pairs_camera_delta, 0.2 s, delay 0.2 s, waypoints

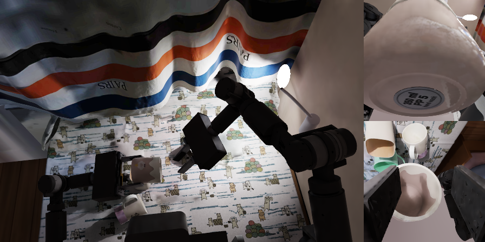R -5 138 1026, -60 66 44, 32 71 -63, 41. L -139 162 1044, 93 -20 -30, -4 -88 46, 84. Camera 1233, -2 -49 -87

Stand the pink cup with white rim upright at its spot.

R: position x=-35 y=-15 z=+47 rotation rx=-33.7 ry=+4.1 rz=+24.8 grip=-1 | L: position x=+1 y=+0 z=+0 rotation rx=+0.0 ry=-0.1 rz=+0.0 grip=-41
